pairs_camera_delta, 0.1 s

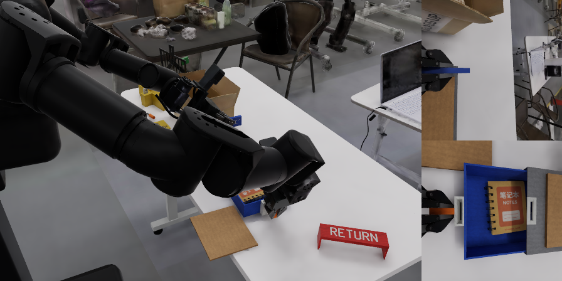R 165 186 1025, -11 61 79, 93 -22 30, 9. L 56 -60 1239, 71 36 60, 38 52 -76, 9. Camera 761, 0 -83 -56

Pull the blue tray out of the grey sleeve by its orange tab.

R: position x=+10 y=+16 z=-22 rotation rx=+0.2 ry=+0.1 rz=+0.3 grip=-9 | L: position x=-2 y=+3 z=+1 rotation rx=+0.1 ry=-0.3 rz=+0.6 grip=-9
